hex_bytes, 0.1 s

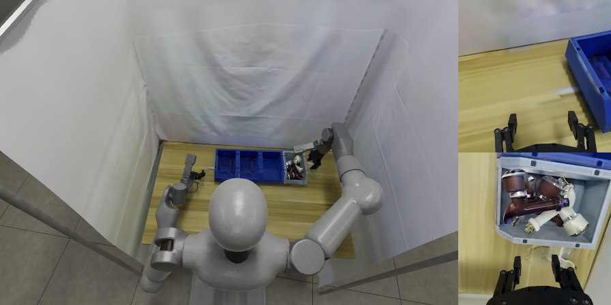R 459 1153 692, -9 100 3, -13 -4 99, 42. L -142 1192 659, 17 58 79, 98 0 -21, 70. Camera 1282, 2 84 55, 100 -3 0

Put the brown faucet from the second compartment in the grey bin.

7E880B7FA7F081D7FF66D800800800800800800000
